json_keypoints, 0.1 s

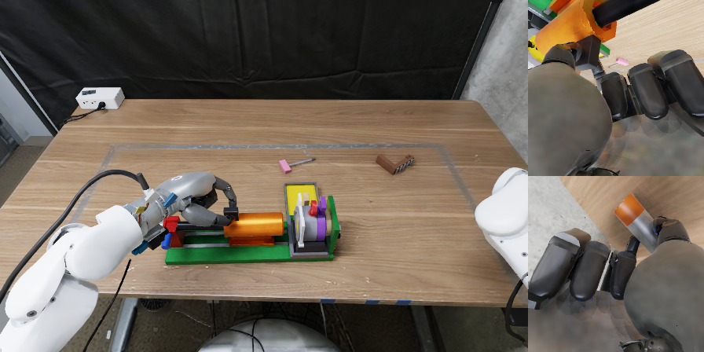R 436 -601 39, -23 -20 -95, -17 97 -16, 24, tips -55 -148 227, -54 -182 226, -27 -140 130, -8 -146 121, 9 -152 116. L 423 86 126, 1 -50 -87, 100 3 0, 13, tips -56 159 215, -56 181 215, -28 152 127, -8 158 118, 9 162 111. Camera 64 4 642, 67 3 -74, 2 -100 -2
{"right": {"points": [464.5, -576.5, 153.4, 440.2, -622.2, 42.9, 432.8, -579.1, 35.7], "thumb": [-55.4, -148.4, 226.7], "index": [-53.7, -181.5, 226.0], "middle": [-27.4, -139.9, 130.5], "ring": [-7.8, -146.3, 121.5], "little": [8.7, -151.8, 116.1]}, "left": {"points": [421.0, 146.2, 229.5, 439.1, 86.6, 125.7, 406.2, 85.5, 125.8], "thumb": [-55.7, 159.4, 215.4], "index": [-56.1, 181.4, 215.4], "middle": [-27.8, 151.9, 126.8], "ring": [-8.5, 157.5, 117.9], "little": [9.2, 162.2, 111.3]}}

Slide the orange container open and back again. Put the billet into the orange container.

{"right": {"points": [465.1, -579.5, 162.5, 440.5, -622.7, 51.8, 434.4, -587.6, 45.3], "index": [-53.8, -181.8, 226.1]}, "left": {"points": [420.7, 155.0, 228.8, 433.9, 95.6, 124.7, 411.0, 94.8, 124.8], "thumb": [-55.9, 159.0, 215.6], "index": [-56.4, 181.9, 215.6], "middle": [-27.9, 151.9, 126.7], "ring": [-8.5, 157.6, 117.8]}}
